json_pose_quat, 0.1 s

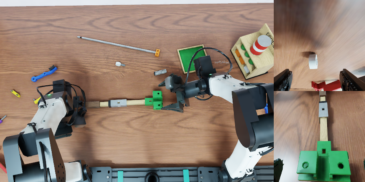R 291 -38 71, -8 89 -44, 100 6 -6, 93. L 173 369 43, -19 46 -87, -93 -36 2, 54. Camera 22 31 905, 33 3 -94, 0 -100 -4
{"right": {"position": [0.291, -0.038, 0.071], "rotation": [0.403, -0.593, -0.607, -0.343], "gripper": 0.093}, "left": {"position": [0.173, 0.369, 0.043], "rotation": [0.138, -0.796, 0.549, 0.216], "gripper": 0.054}}

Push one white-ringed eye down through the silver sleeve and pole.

{"right": {"position": [0.300, -0.041, 0.079], "rotation": [0.390, -0.589, -0.612, -0.355], "gripper": 0.094}, "left": {"position": [0.173, 0.376, 0.048], "rotation": [0.149, -0.796, 0.543, 0.224], "gripper": 0.055}}
